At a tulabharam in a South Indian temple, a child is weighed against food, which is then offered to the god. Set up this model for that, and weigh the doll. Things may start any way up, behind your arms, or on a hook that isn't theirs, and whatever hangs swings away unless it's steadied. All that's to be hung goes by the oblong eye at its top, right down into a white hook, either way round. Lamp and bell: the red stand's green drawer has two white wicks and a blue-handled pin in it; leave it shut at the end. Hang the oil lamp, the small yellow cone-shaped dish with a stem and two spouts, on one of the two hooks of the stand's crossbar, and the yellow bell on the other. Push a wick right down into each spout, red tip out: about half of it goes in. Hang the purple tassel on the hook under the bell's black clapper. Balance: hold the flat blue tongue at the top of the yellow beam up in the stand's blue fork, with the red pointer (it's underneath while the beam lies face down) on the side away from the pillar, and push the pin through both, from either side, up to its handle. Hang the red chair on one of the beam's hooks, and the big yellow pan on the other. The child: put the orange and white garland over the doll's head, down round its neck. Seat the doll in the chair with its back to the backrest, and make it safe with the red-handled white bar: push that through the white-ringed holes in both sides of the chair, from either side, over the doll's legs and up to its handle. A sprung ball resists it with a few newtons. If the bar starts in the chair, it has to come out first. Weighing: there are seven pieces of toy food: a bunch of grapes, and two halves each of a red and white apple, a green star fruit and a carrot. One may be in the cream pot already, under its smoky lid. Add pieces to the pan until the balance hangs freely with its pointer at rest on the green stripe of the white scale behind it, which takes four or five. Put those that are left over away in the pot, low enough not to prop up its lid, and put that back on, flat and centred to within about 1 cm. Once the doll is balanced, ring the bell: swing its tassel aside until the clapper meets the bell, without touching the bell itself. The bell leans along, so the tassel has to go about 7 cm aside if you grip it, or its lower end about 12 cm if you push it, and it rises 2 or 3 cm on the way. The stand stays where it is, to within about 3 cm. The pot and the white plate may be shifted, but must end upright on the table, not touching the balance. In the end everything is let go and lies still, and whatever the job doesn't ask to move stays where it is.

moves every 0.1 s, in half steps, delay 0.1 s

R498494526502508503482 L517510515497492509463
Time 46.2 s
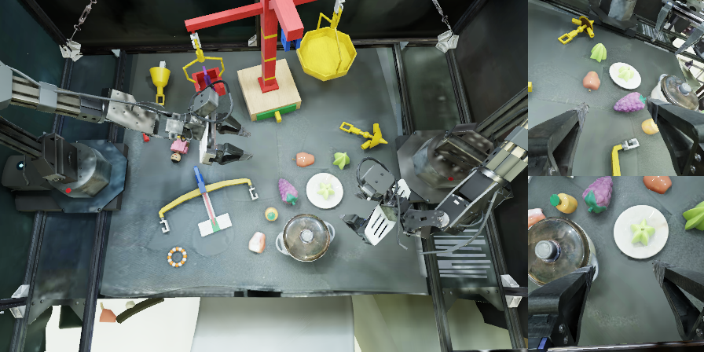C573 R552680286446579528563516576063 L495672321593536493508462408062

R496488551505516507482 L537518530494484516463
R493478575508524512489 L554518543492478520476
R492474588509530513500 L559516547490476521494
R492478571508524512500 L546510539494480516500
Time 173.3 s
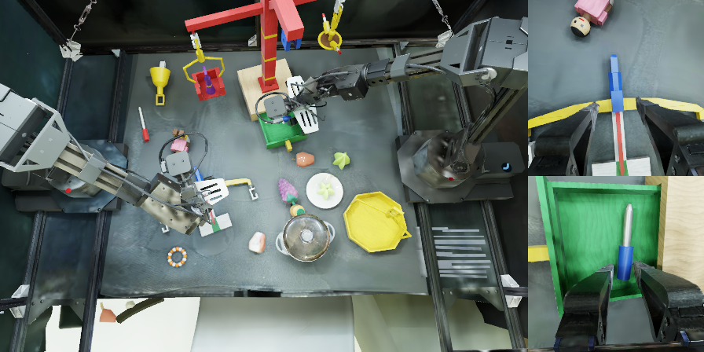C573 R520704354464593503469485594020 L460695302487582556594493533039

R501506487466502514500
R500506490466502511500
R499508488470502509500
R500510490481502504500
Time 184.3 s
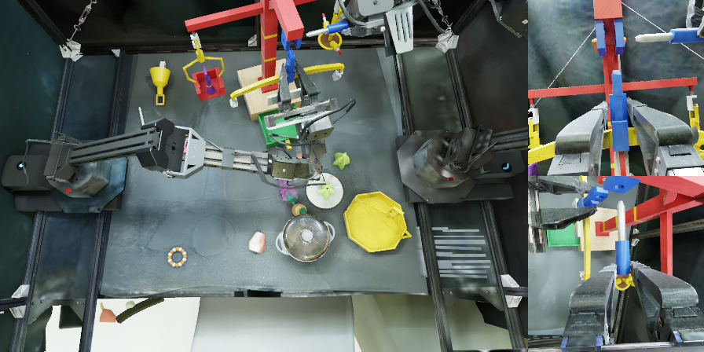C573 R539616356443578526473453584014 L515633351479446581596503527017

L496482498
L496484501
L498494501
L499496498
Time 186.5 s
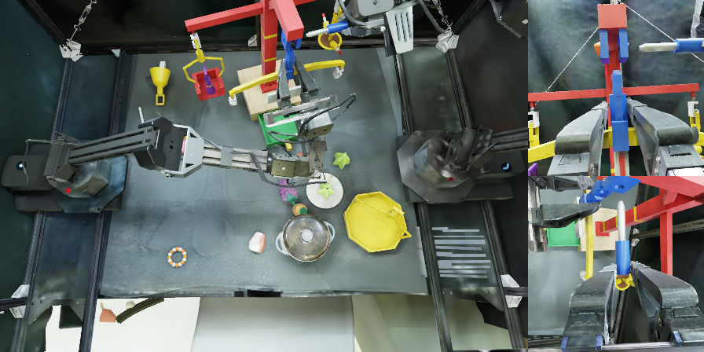C573 R539616357444578526473453584014 L514630351478447582596501527017

R488498493502500492490 L498484501500498500490
R487496492503500493490 L498478501
R491494494 L498474501
R492494496 L498474501
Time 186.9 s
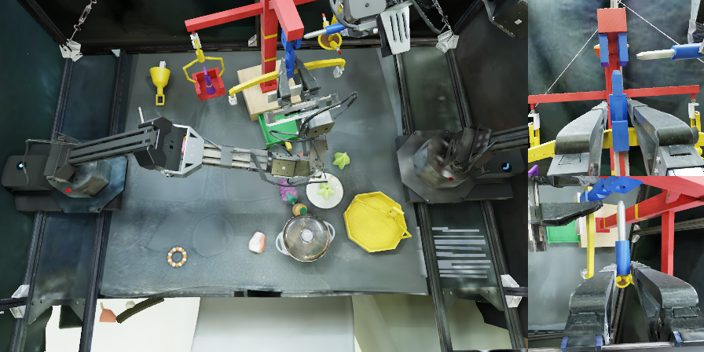C573 R538616356447580528472453584014 L515628351477447582596501527017

R494496495 L498474501
R495494496 L496472501
R495496496 L496474501
R498498497 L494472502
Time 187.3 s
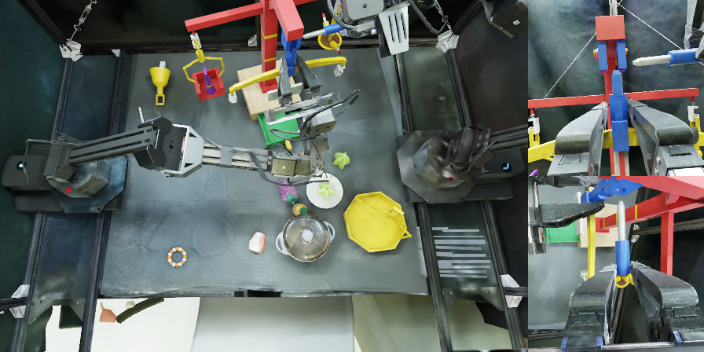C573 R537616356447580528472453583014 L515627351478447582596502528017

L494470502
L497470499
L496464501
L496460501
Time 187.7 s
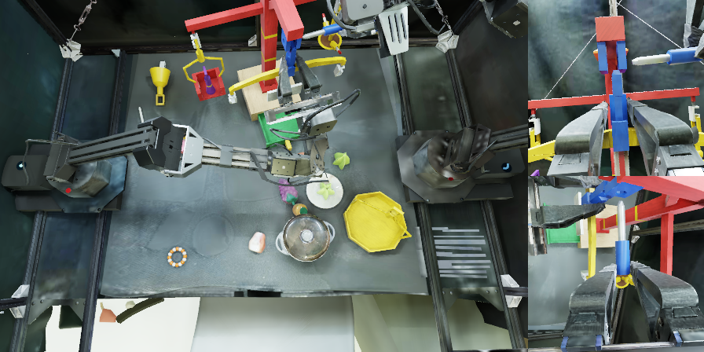C573 R537616356447580528472453583014 L515627351478447582596503528017

L495458503
L497464502
L497472502
L497480502
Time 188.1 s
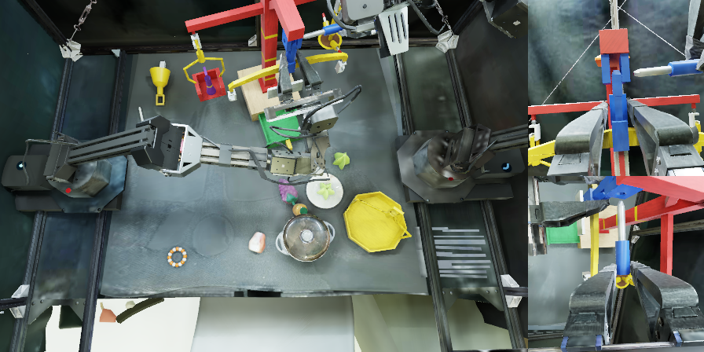C573 R537616356447580528472453583014 L515624351477447582596502528017

L497484502
L497484502
L495488503
L497492502
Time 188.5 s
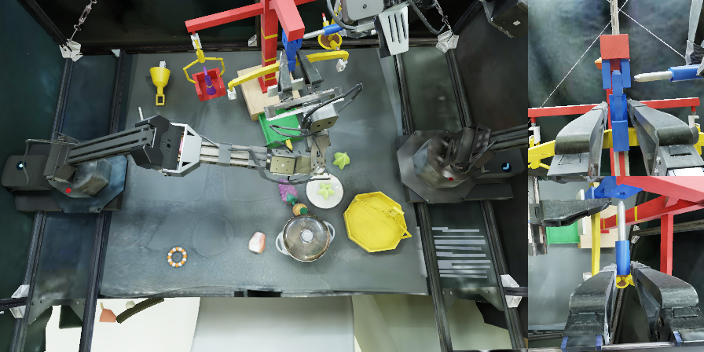C573 R537616356447580528472453583014 L515622351477447582596501527017

L497498502
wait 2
R500500500
R497500502499496503490
R496502501498496504490 L499502503
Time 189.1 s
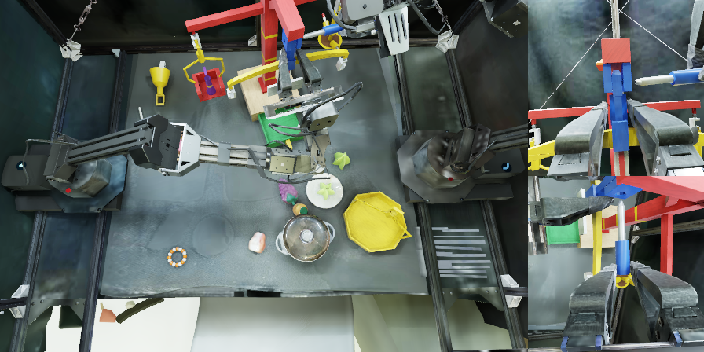C573 R537616355447580527471453583014 L514621351477447581596501527017

R496502505498496504490
R498504504
R498504504
R495504503
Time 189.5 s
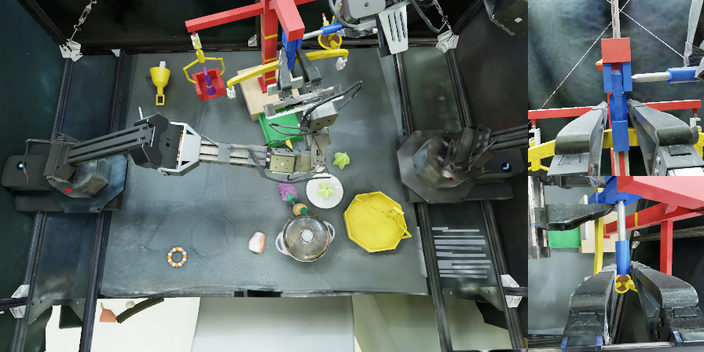C573 R536615355445579525471453583014 L514621351477447581596501528017

R493506500
R492506503
R493504500
R490502500
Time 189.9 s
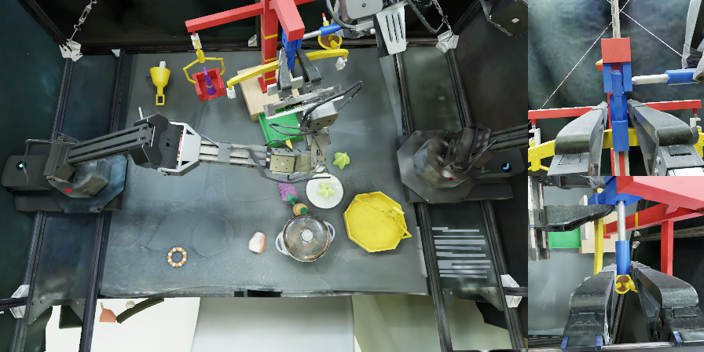C573 R535616355445580525471453583014 L514621351477447581596501528017

R489500498
R487500499
R486498497
R486500497
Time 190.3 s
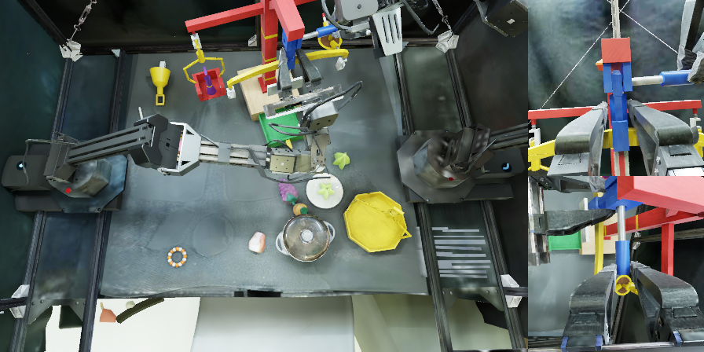C573 R534616355445580525471453584014 L514621351477447581596501528017

R488502496
R492500498
R494500499
R496502501
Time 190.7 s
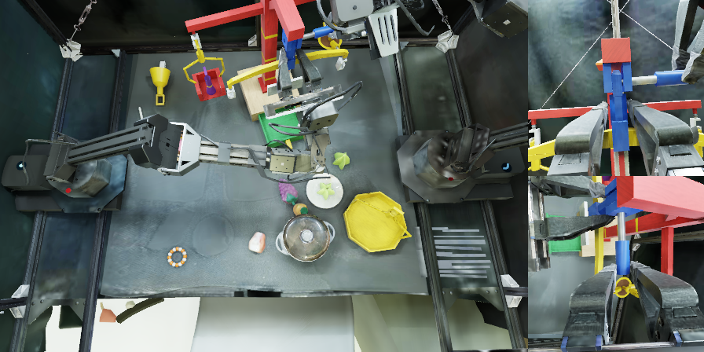C573 R532616355445580525471453583014 L514621351477447581596501528017

R496502501
hold
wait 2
R493500497
R488500496
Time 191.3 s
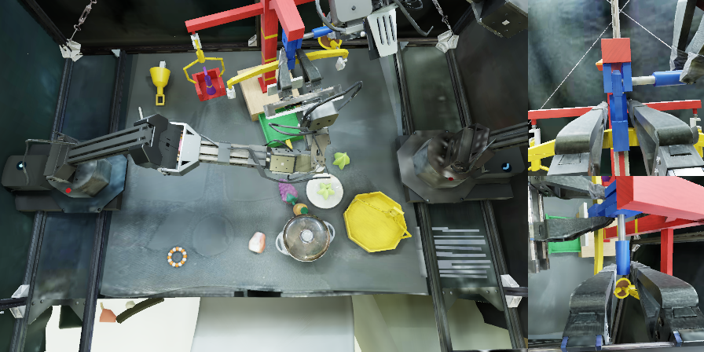C573 R532616354445579526471453583014 L514621351477447581596501528017

R484502494
R482504495
R482504495
R482502495
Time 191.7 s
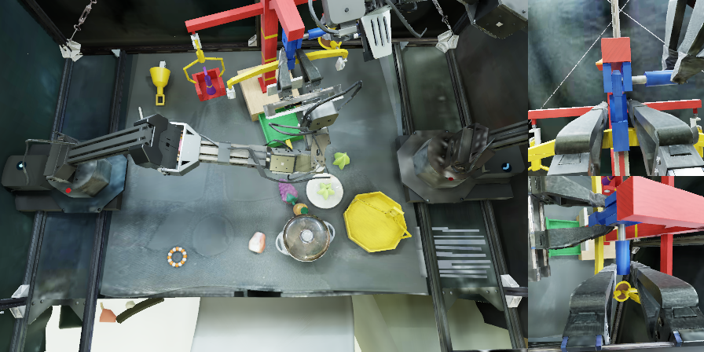C573 R529616354445579526471453583014 L514622352477447581596501528017

R484502494
R485502496
R488502496500498500490
R488502496
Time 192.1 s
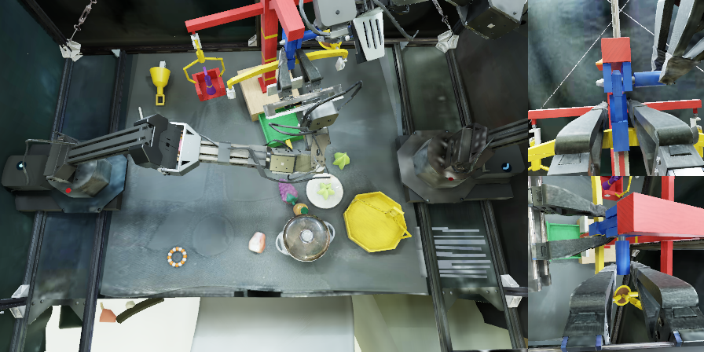C573 R526616353445579525471453583014 L514622352477447581596501528017

R488502496
R489502498
R491500497
R493502500
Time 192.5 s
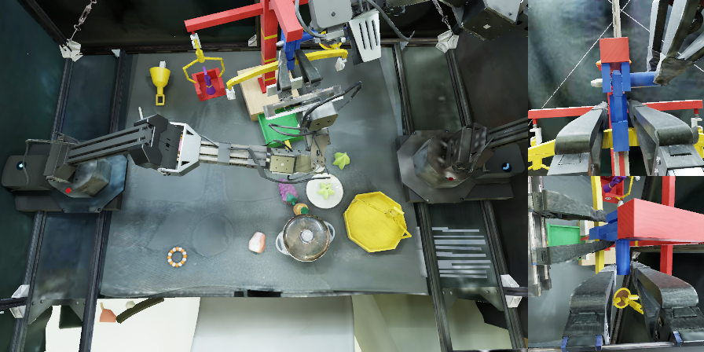C573 R525616352445579525470453583014 L514622351477447581596501528017

R496500501
R496500501
R496500501
R496500501
R494500499
R493500500
R496500501
R494500499
R494500499
R496500501
R494500502
R496500501
R494500499501498502515 L501500502498500501520
R494500499501500502515 L502498503498500501520
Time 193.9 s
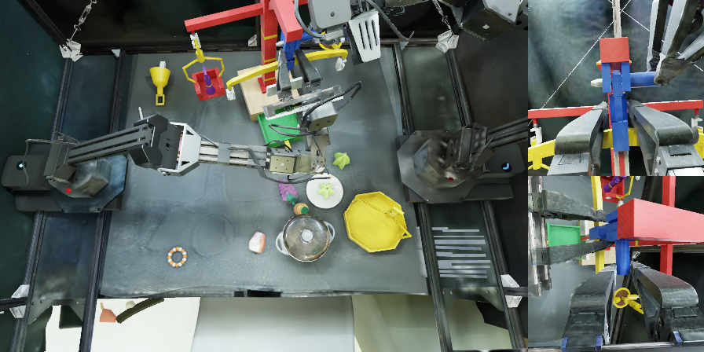C573 R525616352445580525470453583016 L514621351477447581596501528019

R496502501501500502512 L499498503500500500516
L496506501
L494506502
R504500499 L496504501
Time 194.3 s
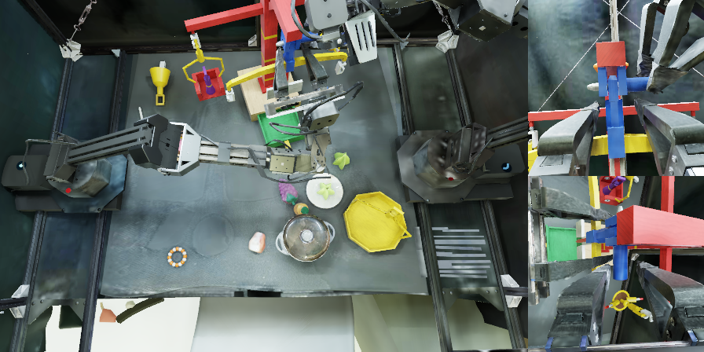C573 R524616352444579525470452583027 L515621351478446581596501527036

R504500499 L496506501
R504500502 L500506500
hold
hold
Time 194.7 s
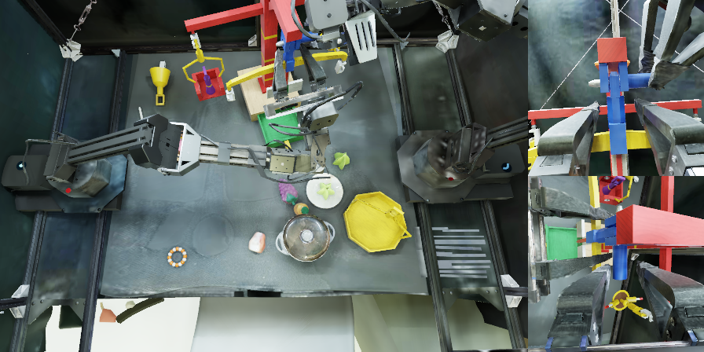C573 R524616352444579526470452583027 L514622351477447581596501528036

R504502502
R503502501
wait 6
R510490500 L504508485
R522480500 L508516473
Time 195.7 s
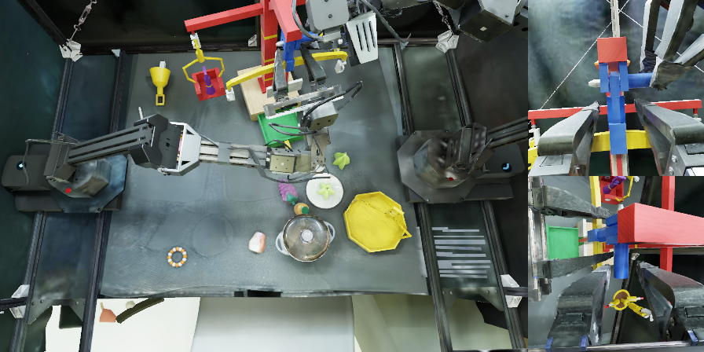C573 R524616352444579525470453583027 L514621352477447581596501528036

R535466498 L518528452500510500500
R543454495 L526538439501520502500
R543454495 L530544438498532504500
R540456495 L529544446495538506500
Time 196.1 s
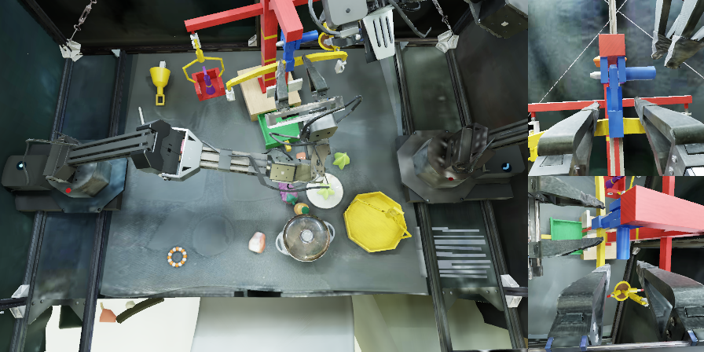C573 R531612351445580525469453583027 L518628345484446583598501519036

R523468499 L521540466487538509500
R508478502 L517542476481536511500
R499488503 L515556483473532514500
R498490504 L512564482470528516500
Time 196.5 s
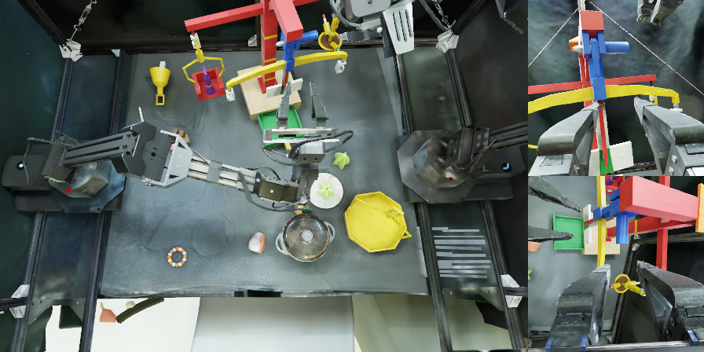C573 R535609350445580525470453583027 L522637341507455589600508497036

R498490504 L508572480468526517474
R497488502 L503576479467524515474
R498494504 L499548481478516510485
R498498501 L496550481478514510500
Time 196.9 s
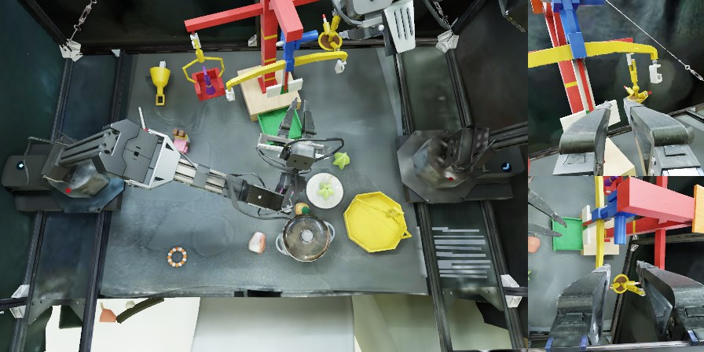C573 R535608350444579525470452583027 L523650339523473594597516481010

L494560480475516510500
L493552483480514509500
L493554478478516507500
L491562477474518508500
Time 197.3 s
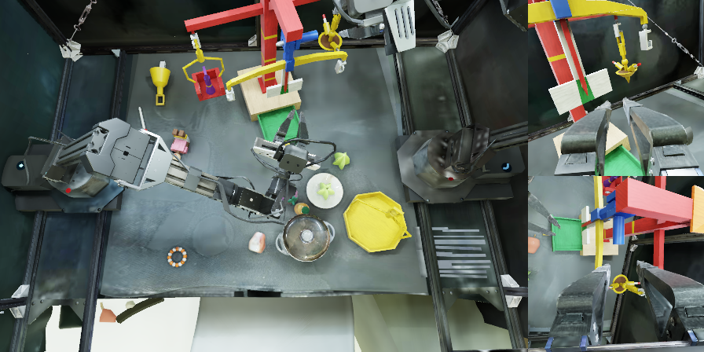C573 R535608350444579525470452583027 L522661337531487594594518471010

L493550478478516507500
L491556480478518507500
L489564476475522505500
L491550480479518505500
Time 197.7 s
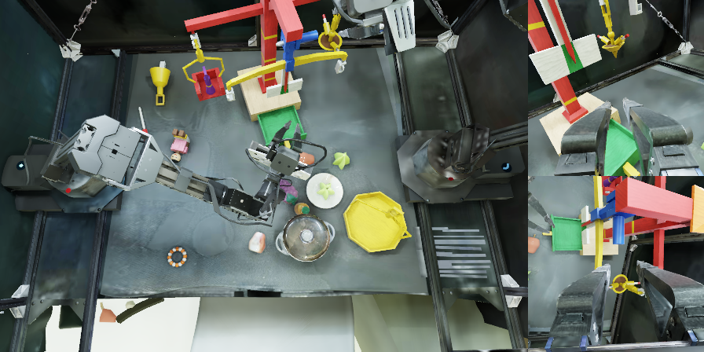C573 R535608350444579526470452583027 L520672335542503591590516459010

L488554479477518506500
L486564476475522505500
L489550481481516504500
L485554479479518505500
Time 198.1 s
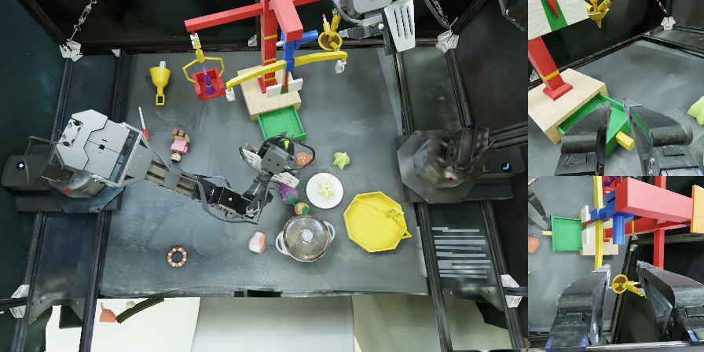C573 R534608350444579526470452583027 L518682332550517585584512448010

L481556479476520504500
L483546482481516504500
L485540481483514504500
L486536483485514506500
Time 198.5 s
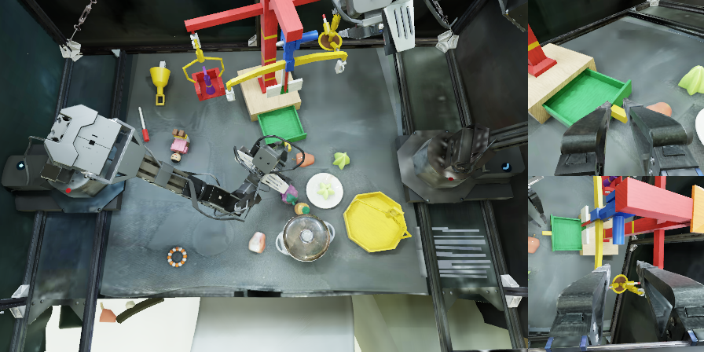C573 R534608350444579526470452583027 L515691329557528577579506439010

L486536483485514506500
L485532489489512505500
L489518495494506502500
L492514496495504503500
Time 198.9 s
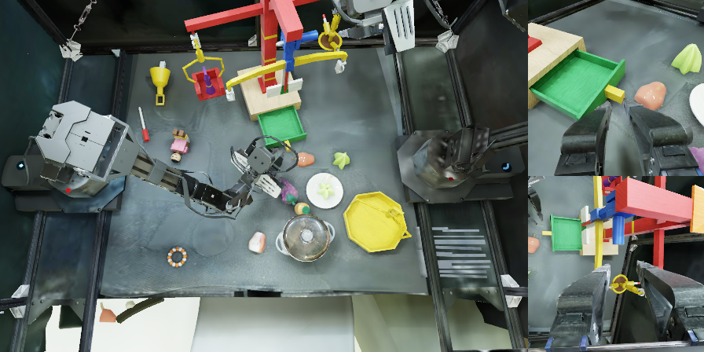C573 R534608350444579526470452583027 L513696327562536570574502433010

L492514496495504503500
L492516496495504503500
L492514498497504502500
L492512498497504502500
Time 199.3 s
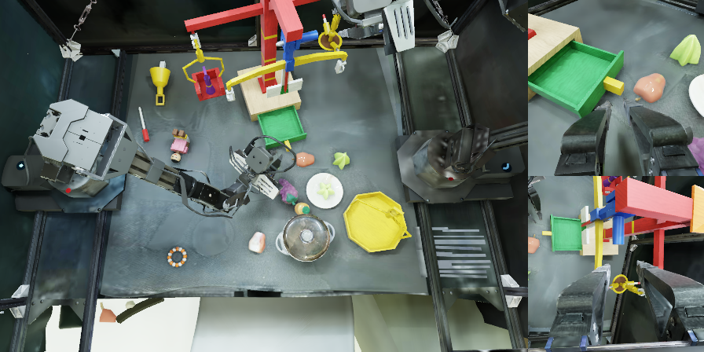C573 R534608350444579526470452583027 L512698326563539567573501431010

L492512498497504502500
L492512498497504502500
L493510500
L496506501
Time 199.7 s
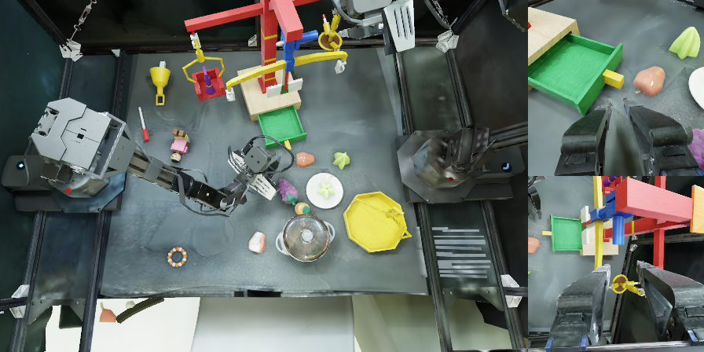C573 R534608350444579526470452583027 L511700325564541565571499430010

L496502501
hold
L497504502
hold
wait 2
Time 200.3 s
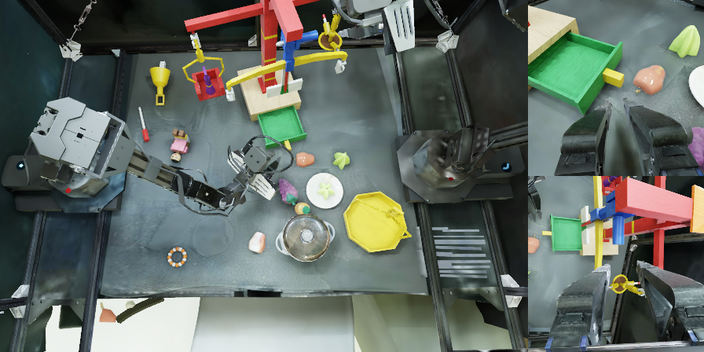C573 R534608350444579526470452583027 L511700325564541565571499430010

hold
L503508512
L509514523
L512520535
L512528543
L504522545
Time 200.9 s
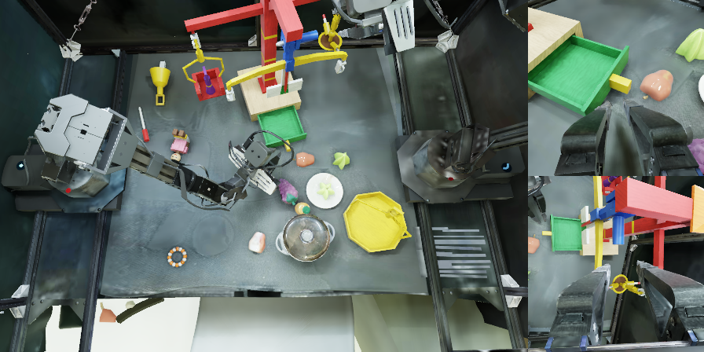C573 R534608350444579526470452583027 L512701331564541565572499430010

L497516546
L491512547
L485514549
L483508550
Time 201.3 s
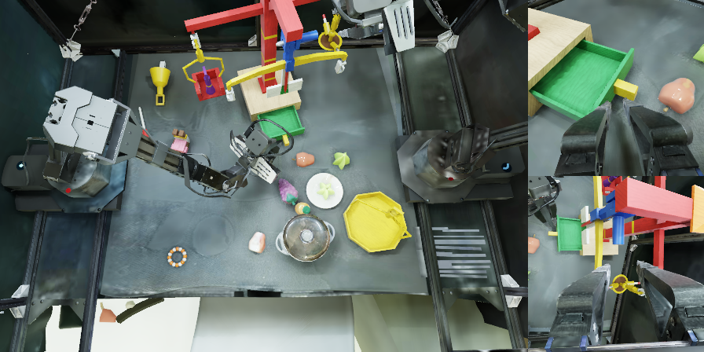C573 R534608350444579526470452583027 L512703339564541565571500430010

L482506551
L483498550
L486498546
L489498534
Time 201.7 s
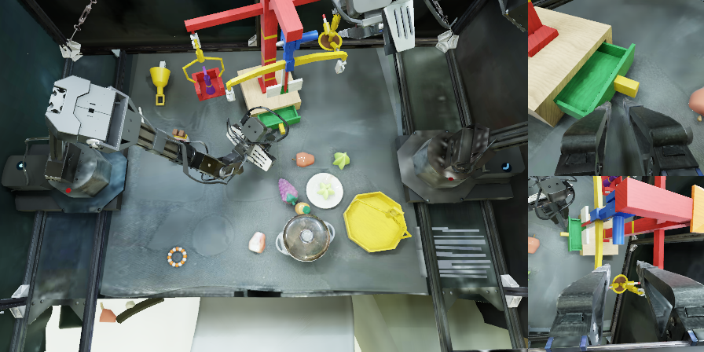C573 R534608350444579526470452583027 L509704348564541565571500430010

L492498527
L493498522
L495498521
L493498522
